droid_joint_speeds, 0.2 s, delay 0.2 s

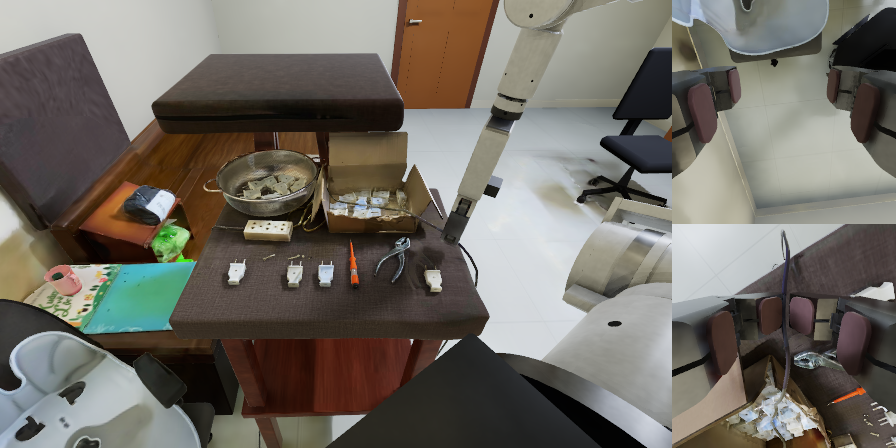R joints 76 49 98 105 139 -66 -9, 329 -535 33, 5 8 -100, -38 92 5, 13. L joints -145 -72 114 -110 -67 146 -22, 443 441 -25, -6 -1 -100, -65 -76 5, 102. Torso joints 254. Base. Head -35 40. Camera 48 -35 515, 63 -43 -65, -57 -82 0

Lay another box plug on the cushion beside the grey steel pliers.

[0.00, 0.00, 0.00, 0.00, 0.00, 0.00, 0.00, 0.62, 0.00, 0.00, 0.00, 0.00, 0.00, 0.00, 0.00, 0.00, 0.000, 0.000, 0.000, 0.00, 0.00, 0.00]
